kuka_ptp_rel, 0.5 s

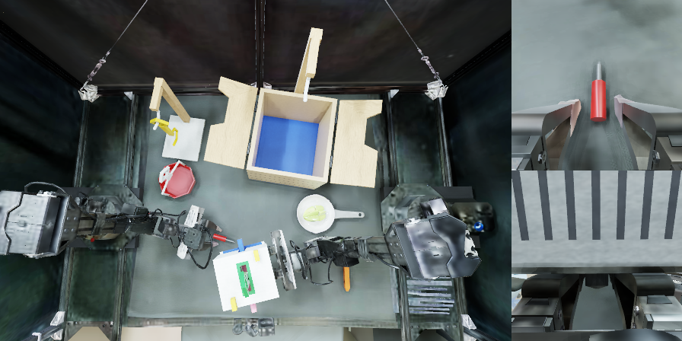R joints 15 28 41 2 -80 0, -132 32 148, -24 96 16, 97 24 -1, 22. L joints -5 11 68 11 -41 -3, -59 137 14, -20 -75 -62, -96 26 0, 33. Camera -1 1 881, 17 2 -98, 0 -100 -2

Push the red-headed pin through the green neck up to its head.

R: GRIP(0.0)
L: PTP_REL {A1 0.34, A2 -0.36, A3 -0.12, A4 1.37, A5 0.74, A6 -0.68}
L: GRIP(31.9)
